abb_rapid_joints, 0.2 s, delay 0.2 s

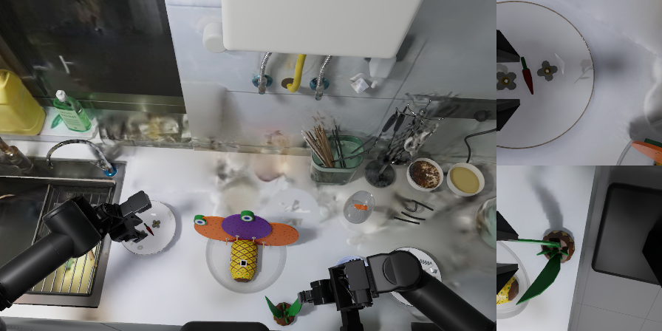R joints -54 -83 65 -130 30 -52 47, 241 -195 139, -2 42 -91, -20 89 41, 24. L joints -59 72 -71 -113 41 53 -35, 426 288 58, 18 -33 -93, -88 -47 0, 39. Camera 52 -26 1252, 45 0 -89, 5 -100 2
T_ROB_R: MoveAbsJ [-54.0,-83.4,64.6,-130.3,29.6,-52.0,46.5], vmax, fine, tool0;
T_ROB_R: g_MoveTo 24.3;
T_ROB_L: MoveAbsJ [-58.9,71.7,-70.8,-113.0,40.7,52.6,-35.3], vmax, fine, tool0;
T_ROB_L: g_MoveTo 39.1;

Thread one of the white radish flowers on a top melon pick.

T_ROB_R: MoveAbsJ [-53.3,-82.8,65.4,-128.0,30.2,-54.5,45.6], vmax, fine, tool0;
T_ROB_R: g_MoveTo 23.7;
T_ROB_L: g_MoveTo 37.7;
